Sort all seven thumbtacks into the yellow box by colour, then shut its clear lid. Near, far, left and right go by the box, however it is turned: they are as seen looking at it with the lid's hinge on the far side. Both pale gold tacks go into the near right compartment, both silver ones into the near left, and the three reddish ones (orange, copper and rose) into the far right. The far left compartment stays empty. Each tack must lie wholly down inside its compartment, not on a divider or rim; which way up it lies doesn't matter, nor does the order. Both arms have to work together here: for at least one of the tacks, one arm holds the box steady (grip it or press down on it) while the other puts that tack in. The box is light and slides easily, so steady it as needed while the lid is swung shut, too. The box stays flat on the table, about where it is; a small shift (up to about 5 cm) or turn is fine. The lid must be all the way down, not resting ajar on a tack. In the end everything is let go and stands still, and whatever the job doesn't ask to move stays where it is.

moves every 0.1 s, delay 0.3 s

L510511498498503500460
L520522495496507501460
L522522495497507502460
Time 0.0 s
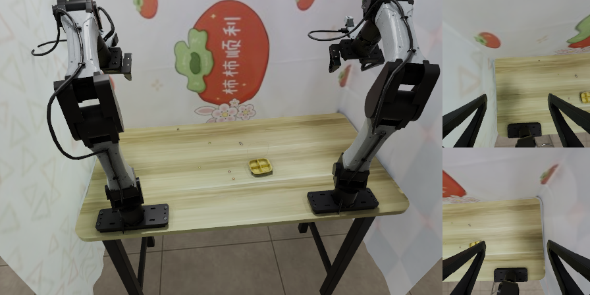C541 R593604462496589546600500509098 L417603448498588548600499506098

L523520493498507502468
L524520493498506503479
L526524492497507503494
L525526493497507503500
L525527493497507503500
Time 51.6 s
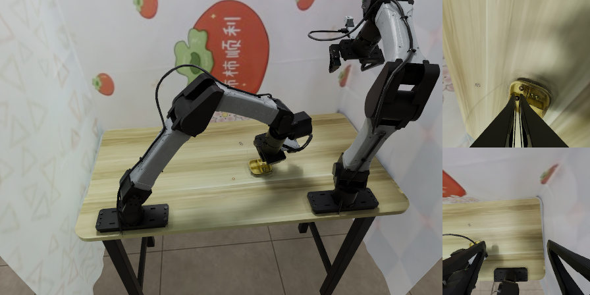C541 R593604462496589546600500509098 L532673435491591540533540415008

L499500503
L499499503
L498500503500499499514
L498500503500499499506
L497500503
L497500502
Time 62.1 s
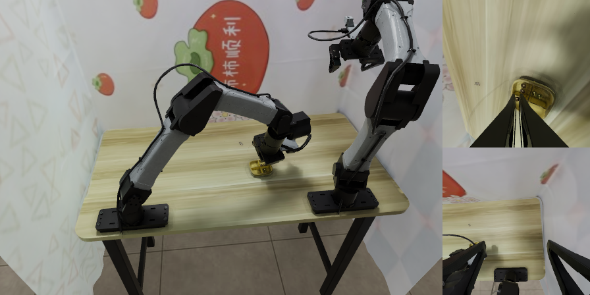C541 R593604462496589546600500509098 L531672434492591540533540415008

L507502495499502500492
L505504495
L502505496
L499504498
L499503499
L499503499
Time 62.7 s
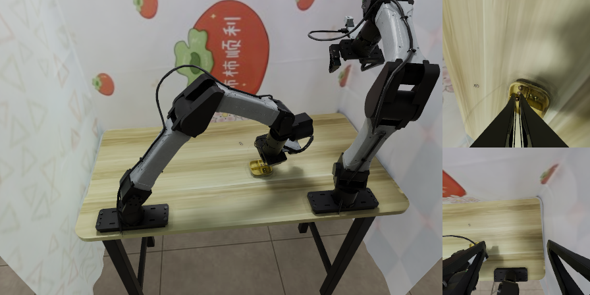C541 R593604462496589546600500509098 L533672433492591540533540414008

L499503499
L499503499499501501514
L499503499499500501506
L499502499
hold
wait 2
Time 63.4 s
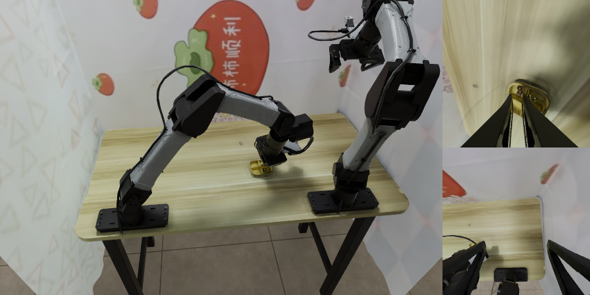C541 R593604462496589546600500509098 L533673433492591540532540414016

hold
L502493500500500498500
L503486500501500496500
R495509489502494501460 L505475501502500494500
R490518478504487503460 L506464501503500491500
R489515478504487503460 L507463501503501491500
R485514477506484504460 L501467499502498491500
R483519477507481504460 L494476495501495493500
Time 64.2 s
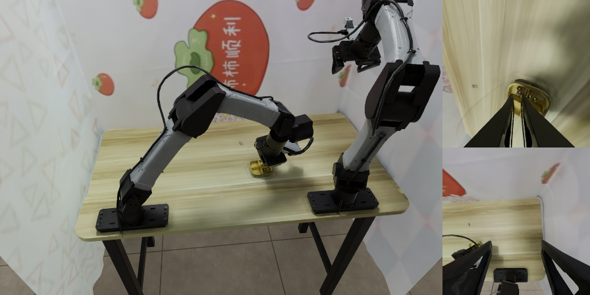C541 R592606461494589546599501511069 L533673433492591540532540414014

R484520478504483504472 L492484494500494495500
R481519478506481504487 L481490489498488495500
R479521478507479505500 L471493484497483494500
R482519480506482504500 L473492484498484493500
R480518481507480505500 L472490484498482492500
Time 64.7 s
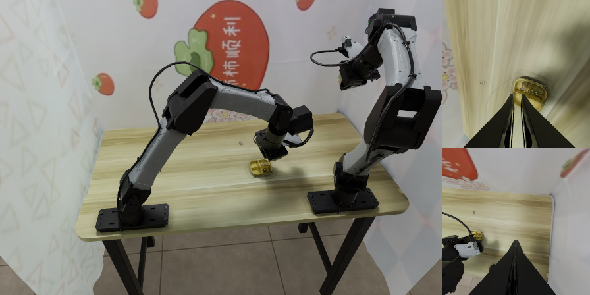C541 R588614451483586549596504527000 L533667433496591541538539416014

R478522479508479505500 L471491484498480491500
R480520482506481505500 L475492486498482492500
R477519482508480505500 L474493486498481491507
R475521481509478505500 L470494486498479491507
R478519483507481505500 L473494488498482492500
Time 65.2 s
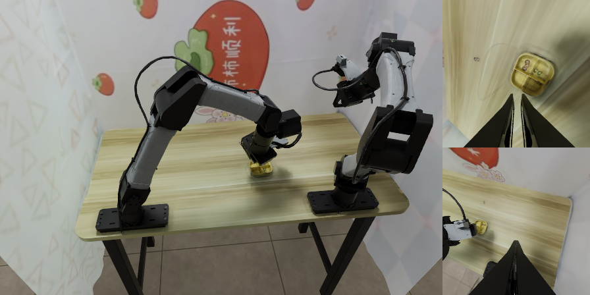C541 R582623441469581549588506547000 L522667428492593537555535424014

R476519484508481505500 L473494490498480492500
R473523483508480506500 L469495490498479492500
R476520485507482505500 L472496492498481493500
R474519488507481506500 L470496495498480492500
R469522488508479506500 L466497497498478492500
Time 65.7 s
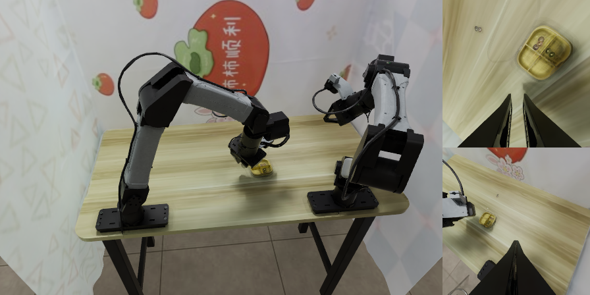C541 R574632434455576547576505565000 L512667423490594532571530436020

R473520488506483506500 L468498497498481493500
R471520490505483506500 L469497500498480492500
R468522493506482507500 L467498503497478492500
R472520491502485507500 L470498503497481494500
R471522493500487507500 L473498510498481494500
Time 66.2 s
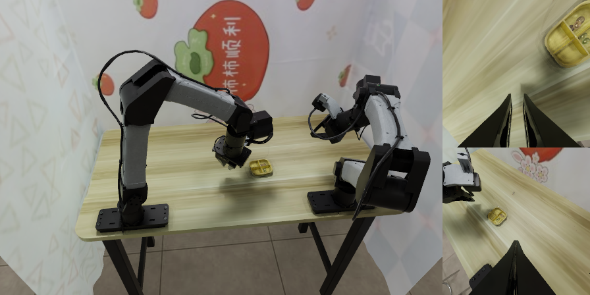C541 R565641430442570541559501581000 L500666421489596527585523453020

R468522499501486507500 L473499515497480493500
R472521496498488506500 L476500515498482494500
R474524496496488505500 L481499519497482494500
R471527499498486505500 L486500523497482494500
R475525496497488504500 L490499522498484494500
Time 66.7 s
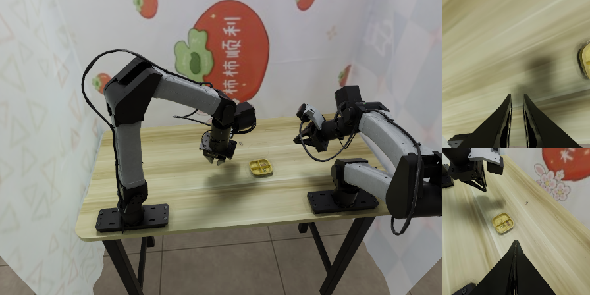C541 R553649431429562533537492593000 L490666426489597521595517475020

R475527493496487504500 L500499525498483494500
R471527497499484505500 L508500529497481493500
R476525494497486503500 L507500526497483494500
R479529490494491501500 L511501525497481494500
R477528494497495502500 L517500526496478493500
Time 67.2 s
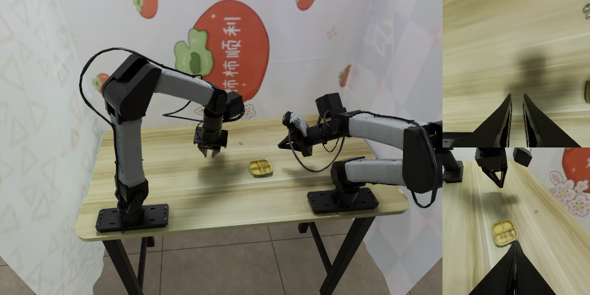C541 R542657434421557524520488597000 L486666435490598516599510495020

R485527492493498500500 L523501530496475493500
R498527488488501496500 L525502529495473493500
R502515491492502497500 L528502527495472492500
R501508494496501498500 L529502527495471492500
R501505495497500499500 L528502526495472492500
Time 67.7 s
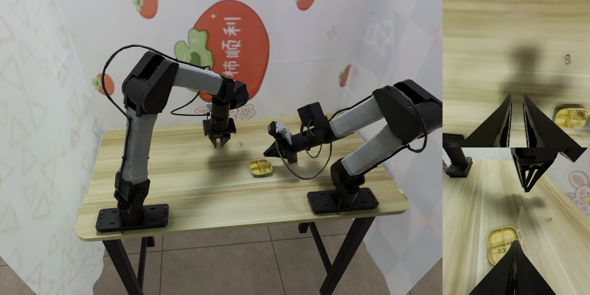C541 R533667434418556513509490599000 L494667447494599510598504519020

R501505495 L525503523496474493500
R501505495 L518503517496478495500
R501504495 L514504514497485496500
R501504495 L511504513498490498500
R500503496 L508505512498493499500
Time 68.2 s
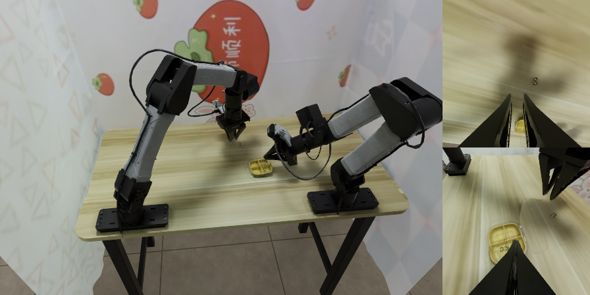C541 R533669433419557512510494599000 L507669458500600504588498548020

R500502497 L506505510499495499500
L504504508499496499500
L503503507499497500500
L501502505499497500500
L500505503
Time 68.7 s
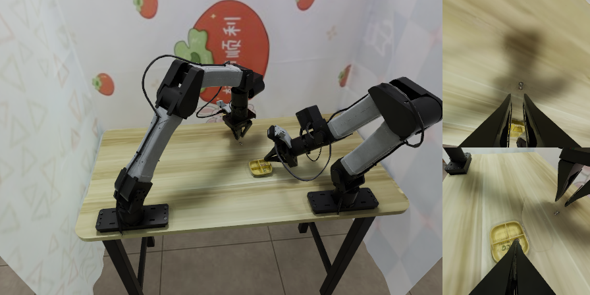C541 R533670432419558511510495599000 L512671462502600503583497555020

L499507502498498501500
L499508502498498501500
L498507502
L497504501
L498501501
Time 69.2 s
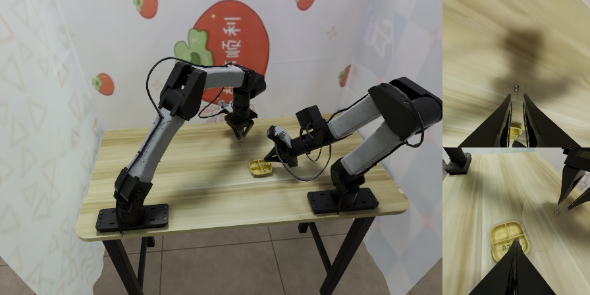C541 R533670432419558511510496599000 L514672464502600502583497556020

L498500501
L498500501
L497500501
L498500501
L498501501
L498501501
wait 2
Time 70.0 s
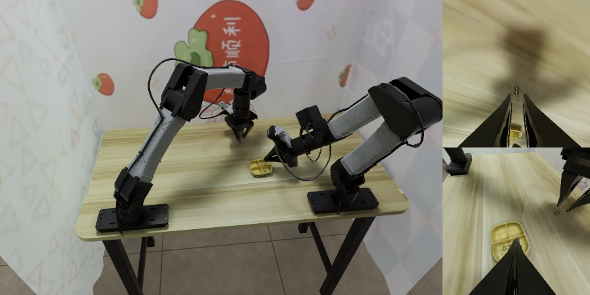C541 R533670432419558511510496599000 L514673464501600501582498557020

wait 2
R500507498496500498500 L499507501499500501500
R499515496492499496500 L498513502498499501500
R499512497494499497500 L498512502
R497502502 L499506503
R498498504 L501499502
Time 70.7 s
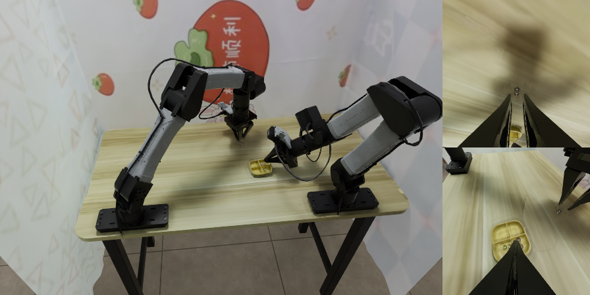C541 R533672431420560508510499600000 L513674464501600501582499558020

R498498504 L502498502
R499498505 L502498502
R499498505 L502498502
R499501504499501499500 L501503500500500500500
R500503503498501498500 L500507499499500501500
R500505503498501497500 L499509499
R501507502497501497500 L499510499498500502500
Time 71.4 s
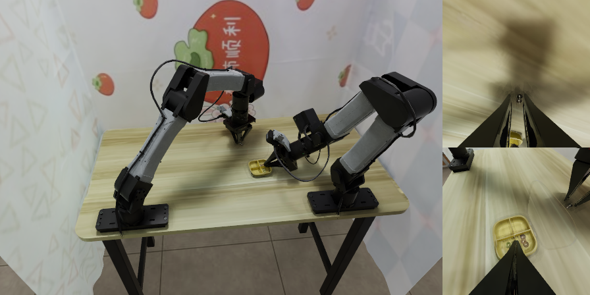C541 R533674430421561505508503600000 L512677464499600498581502558020

R502507502498501497500 L499507499499500502479
R503507501499502497500 L500505500500500501479
R504507501499502496500 L499505499499500501493
R505507501499502496500 L499505498499500501492
R505507501500502496500 L499505499499500501492
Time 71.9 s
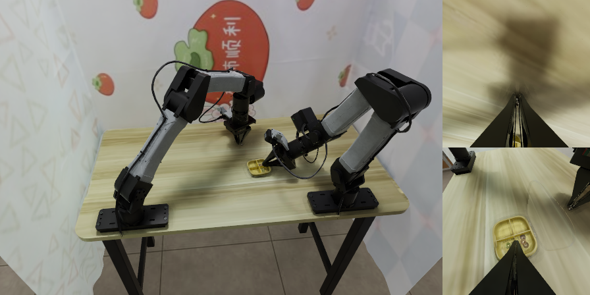C541 R532674430420560502507506600000 L512679464499600498581502558008

R505507501500502496500 L501497500501500500492
R505507501500502496500 L502488502503500498492
R504506501500502497500 L503480504504500497492
R504506501500502497500 L503472504505501496492
R504506500499502497500 L505468494505501496492
R504506500499502497500 L507464485505501496492
R504506500500502497500 L495463474505500496492
R504506501500502497500 L485468467504500497492
R504506500499502497500 L482473468503501498492
R504506500499502497500 L483477466504501497492
R504506500500502497500 L486481462505502496492
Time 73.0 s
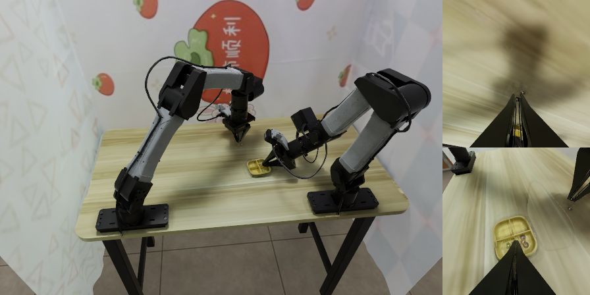C541 R532674430420560502507506600000 L511673460500600500581500559008

R504506501500502497500 L490483464504502497492
R504506500500502497500 L498485463508502493492
R504506500500502497500 L504489461512502489492
R504506500499502497500 L502490463510502491492
R504506500499502497500 L505490463511502491492
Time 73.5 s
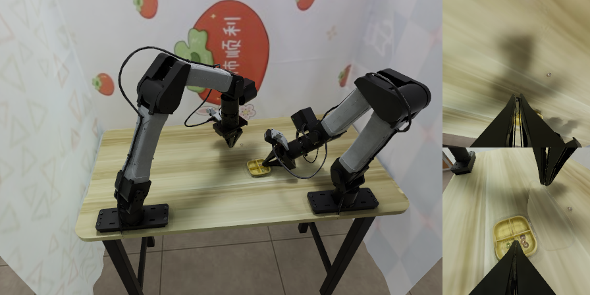C541 R532674430420560502507506600000 L505669448504600503581495559008

R504506500500502497500 L509494464514501489492
R504506501500502497500 L505496468511500492492
R504506500499502497500 L509495470511500492492
R504506500500502497500 L516494473514499490492
R504506500500502497500 L512495477512499492492
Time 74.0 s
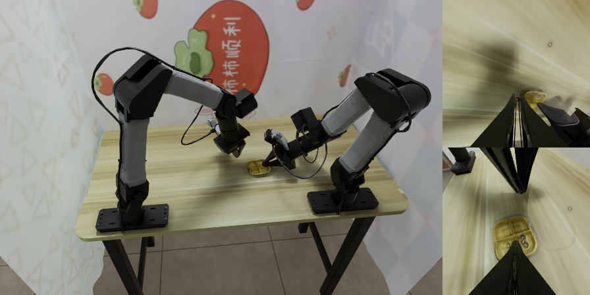C541 R532674430420560502507506600000 L509668433521596517581473553008

R504506500500502497500 L513494485511499493492
R504506500500502497500 L516492496512498493492
R504506500499502497500 L517492498512499493492
R504506500500502497500 L510496497509499496492
R504506500500502497500 L505504498507499499492
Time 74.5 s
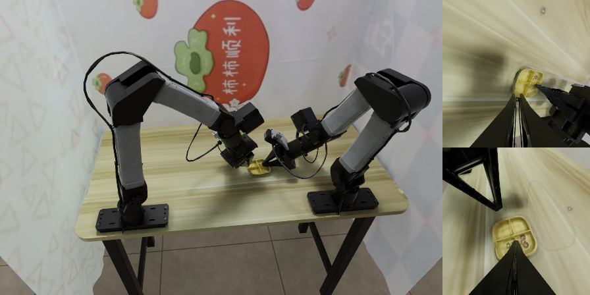C541 R532674430420560502507506600000 L518668425534590528577456547008

R504506500500502497500 L504508499506499500492
R504506500500502497500 L503510498505500501492
R504506500500502497500 L501509498504500501492
R504506500500502497500 L500507498504500500492
R504506500500502497500 L497509497503500502492
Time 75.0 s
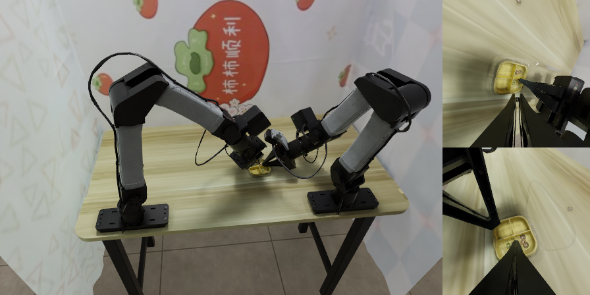C541 R532674430420560502507506600000 L526666425542583536572445542008

R504506500500502497500 L494512495502500504492
R504506500500502497500 L493512495502500504492
R504506500500502497500 L493508496502500503492
R504506500500502497500 L494505497502500502492
R504506500500502497500 L494503497502500502492
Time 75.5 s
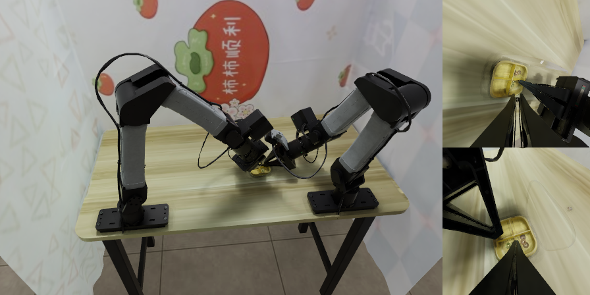C541 R532674430420560502507506600000 L528669425542583537572444542008

R504506500500501497500 L494504497502500502492
R504506500500501497500 L494503497502500502492
R504506500500501497500 L494503497502500502492
R504506501500501497500 L495502497
R504506500500501497500 L497500499
R504506500500502497500 L499498500
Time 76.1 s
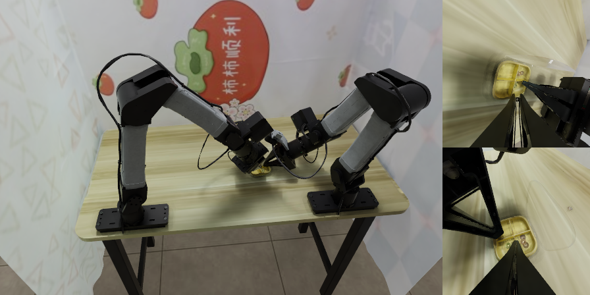C541 R532674430420560502507506600000 L527670425541583538573445542008

R505506500500502497500 L500496500
R505506500500502497500 L501496500
R505506500500502497500 L501496500
R505506500500502497500 L501496500
R505506500500502497500 L501497500
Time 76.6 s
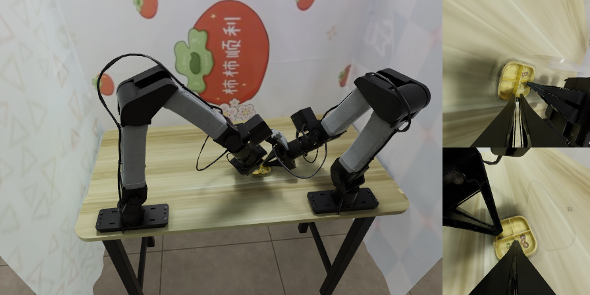C541 R532674431420560502507506600000 L526671424539583539574446541008

R505506500500502497500 L501497500
R505506500500502497500 L501497500
R505506500500502497500
R505506500500502497500
R505506500500502497500
R505506500500502497500
R505506500500502497500 L496503503500499501492
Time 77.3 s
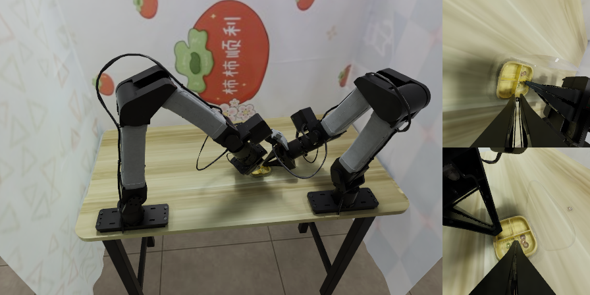C541 R532674431420560502507506600000 L526671424540583539573446541008

R505506500500502497500 L491505506499498502492
R505506500500502497500 L491509505499498503492
R505506500500502497500 L492511504499498503492
R505506500500502497500 L493509504499498503492
R505506500500502497500 L494508504499498502492
R505506500500502497500 L495507505
R505506500500502497500 L495508505
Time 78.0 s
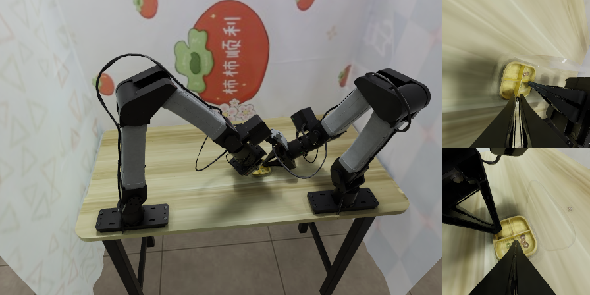C541 R532674431420560502507506600000 L525672424539584539574447541008

R505506500500502497500 L495507505499499502514
R505506500500502497500 L495507505499499502506
R505506500500502497500 L496507503
R505506500500502497500 L497507501
R505506500500502497500 L498507500
R505506500500502497500 L499505500
R505506500500502497500 L500502499
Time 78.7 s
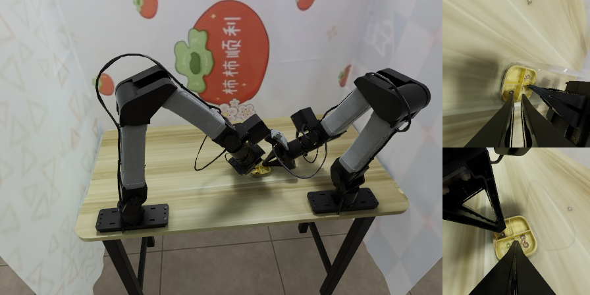C541 R532674431420560502507506600000 L524672425538584539573447543014

R505506500500502497500 L503493500501501498500
R505506500500502497500 L504485500502500496500
R505506500500502497500 L503473496503500493500
R505506500500502497500 L501462491504500490500
R505506500500502497500 L491466492500501495500
R505506500500502497500 L481478493496502502500
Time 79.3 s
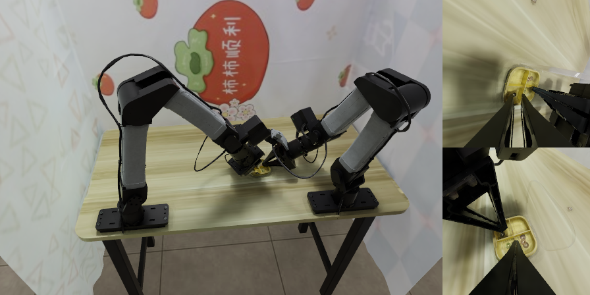C541 R532674431420560502507506600000 L524673425537584539574448543014

R505506500500502497500 L472491495491504509500
R505506500500502497500 L470493499489505510500
R505506500500502497500 L477488511488506510500
R505506500500502497500 L487482521489508508500
R505506500500502497500 L497481532489509507512
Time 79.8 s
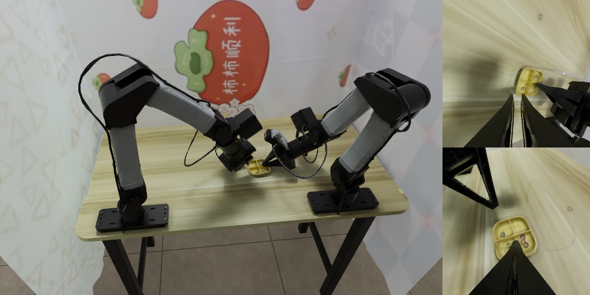C541 R532674431420560502507506600000 L513669423531589533577456546014

R505506500500502497500 L497490533488510510512
R505506500500502497500 L499493534487510511507
R505506500500502497500 L501492536487510510500
R505506500500502497500 L506493541491509506500
R505506500500502497500 L509495544495508502500
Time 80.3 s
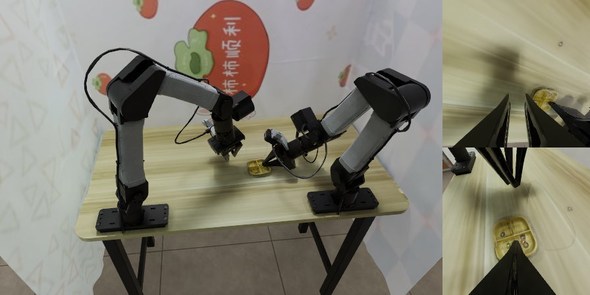C541 R532674431420560502507506600000 L503668433511598514585483550026

R505506500500502497500 L509495537498507500500
R504506500500502497500 L517498533499505499500
R505506500500502497500 L523499529500504498500
R505506500500502497500 L525501527501503497500
R505506500500502497500 L517499517
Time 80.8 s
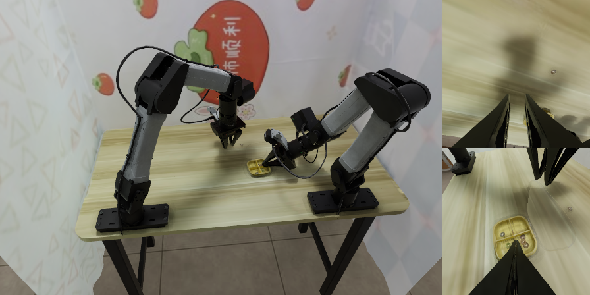C541 R532674431420560502507506600000 L502669449500600502589499545026

R505506500500502497500 L515497514
R505506500500502497500 L515496512
R505506500500502497500 L516498513
R505506500500502497500 L514499510
R505506500500502497500 L512498508
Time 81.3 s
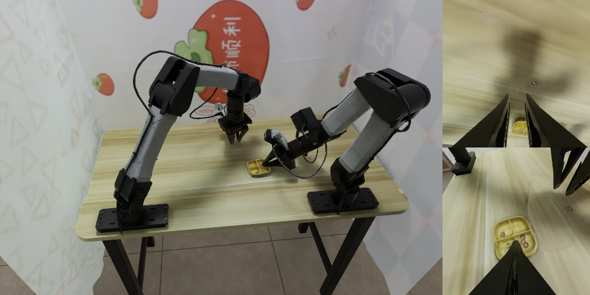C541 R532674431420560502507506600000 L509671457501600502590498543026

R504506500500502497500 L511496507
R504506500500501497500 L510495506
R505506500500502497500 L508497504499500499500
R504506500500502497500 L507500503
R504506500500501497500 L507502503
